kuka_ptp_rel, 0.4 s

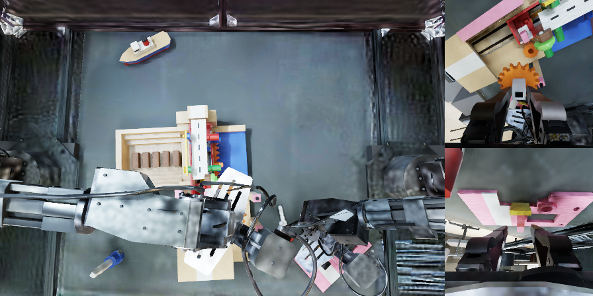R joints 12 12 40 41 68 -147, -174 -265 48, -53 -46 -71, 67 -74 -2, 33. L joints -5 16 -13 -6 74 19, -65 -11 210, -12 -22 -97, 91 -42 -1, 19. Camera 0 1 699, 12 0 -99, 1 -100 0

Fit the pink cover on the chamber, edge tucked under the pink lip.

R: PTP_REL {A1 0.05, A2 -0.18, A3 -0.16, A4 -0.01, A5 0.06, A6 -0.02}
R: GRIP(33.7)
L: PTP_REL {A1 0.69, A2 0.82, A3 -0.47, A4 0.28, A5 -0.74, A6 -2.11}
L: GRIP(0.0)
